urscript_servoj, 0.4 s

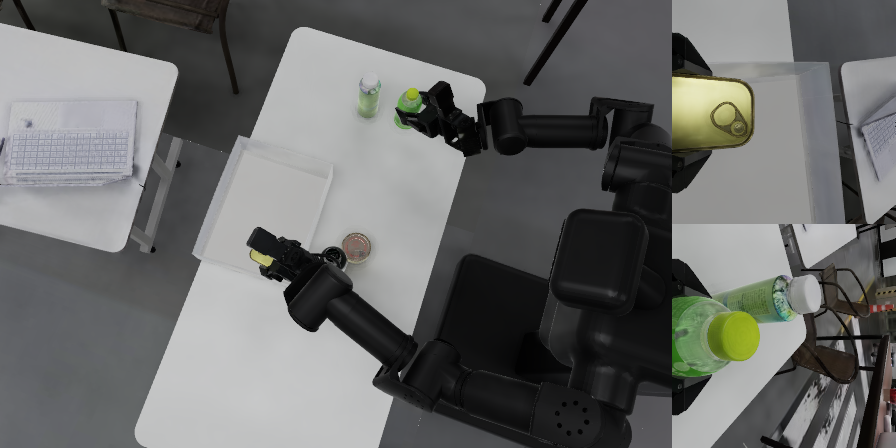R joints 15 -39 6 -110 -57 16 -47, 461 -414 115, 78 -39 -50, -46 -89 -2, 57. L joints -47 1 -22 -59 39 64 26, 649 73 122, 56 -9 -82, -13 -99 1, 59. Camera 410 282 1540, 8 -23 -97, -94 -33 0
servoj([0.2566, -0.6869, 0.1026, -1.9180, -1.0027, 0.2815, -0.8203]) # right
rq_move(119) # right
servoj([-0.8226, 0.0119, -0.3867, -1.0236, 0.6765, 1.1229, 0.4591]) # left
rq_move(114) # left

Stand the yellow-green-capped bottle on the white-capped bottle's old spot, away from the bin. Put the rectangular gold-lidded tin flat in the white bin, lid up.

servoj([0.3472, -0.6969, 0.0578, -1.9015, -0.9811, 0.2295, -0.7557]) # right
rq_move(217) # right
servoj([-0.8557, 0.0100, -0.5979, -0.8240, 0.9320, 0.8403, 0.6255]) # left
rq_move(212) # left
